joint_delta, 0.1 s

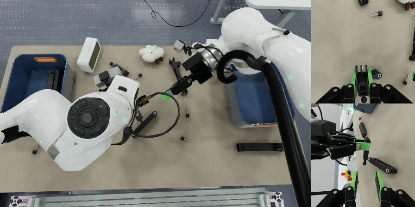R joints 8 35 5 -91 59 90 -56, 532 -55 131, -46 80 -39, 48 -14 -87, 39. L joints -23 3 -13 -130 16 154 -72, 503 57 101, 36 -11 -93, 39 -89 25, 22. Camera 300 3 717, 33 -4 -94, -2 -100 3

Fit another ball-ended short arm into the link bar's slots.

R500500500500500500500499 L485509507510543513335479
